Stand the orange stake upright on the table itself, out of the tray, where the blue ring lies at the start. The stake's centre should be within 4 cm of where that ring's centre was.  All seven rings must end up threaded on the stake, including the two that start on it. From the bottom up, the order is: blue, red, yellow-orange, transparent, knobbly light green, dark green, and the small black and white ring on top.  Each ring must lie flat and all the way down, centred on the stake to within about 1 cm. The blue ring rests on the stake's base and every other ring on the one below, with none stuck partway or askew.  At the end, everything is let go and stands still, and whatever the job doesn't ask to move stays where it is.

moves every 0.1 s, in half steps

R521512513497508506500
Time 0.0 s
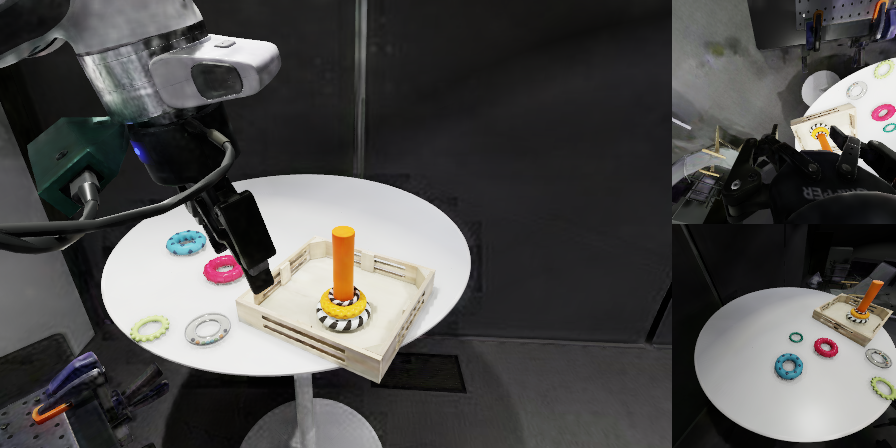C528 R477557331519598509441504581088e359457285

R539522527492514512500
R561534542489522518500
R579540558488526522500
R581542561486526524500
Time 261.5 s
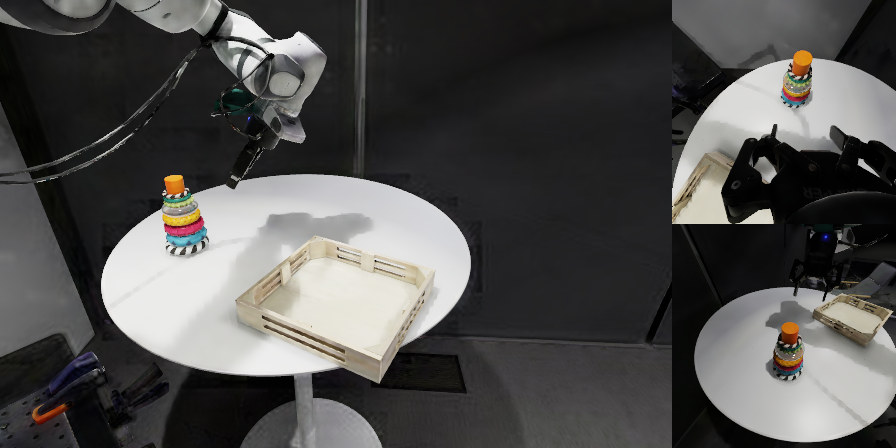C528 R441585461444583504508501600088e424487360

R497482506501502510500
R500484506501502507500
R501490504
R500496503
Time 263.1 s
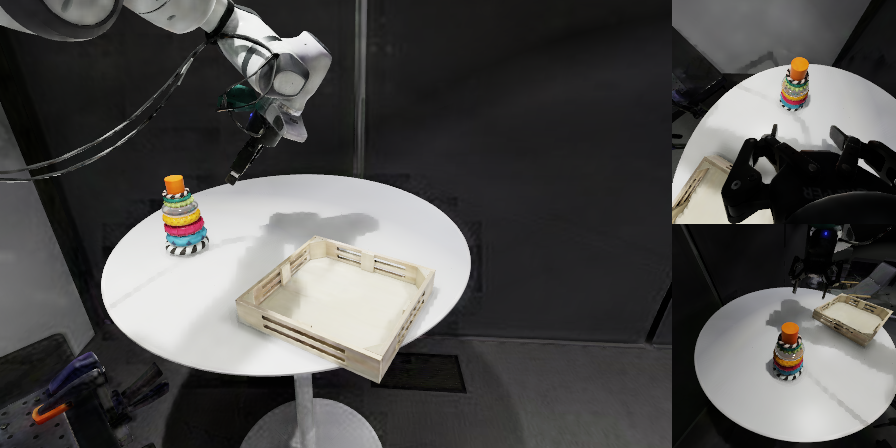C528 R440583462441581505508500600088e425488360

hold
hold
hold
hold
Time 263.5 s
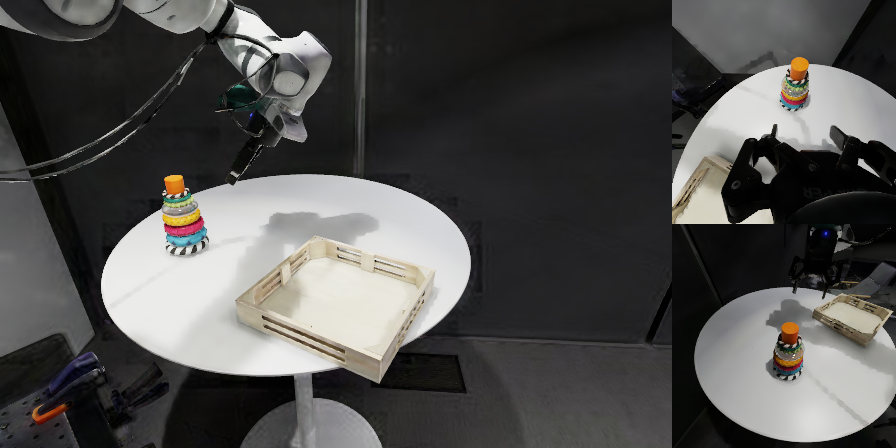C528 R440583462441581505508500600088e425488360

done
